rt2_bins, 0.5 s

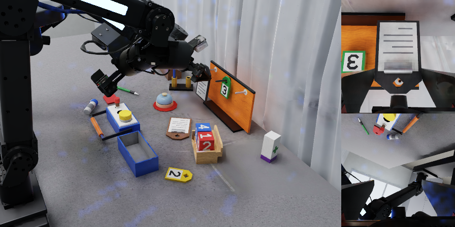R 271 -106 261, -14 84 -53, -88 -35 -32, 83. L 620 18 125, 81 -7 -58, 8 100 0, 71. Camera 23 -833 611, 41 74 -53, 87 -49 0

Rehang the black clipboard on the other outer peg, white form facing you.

0 128 128 128 128 128 128 0 136 127 127 128 128 128 67
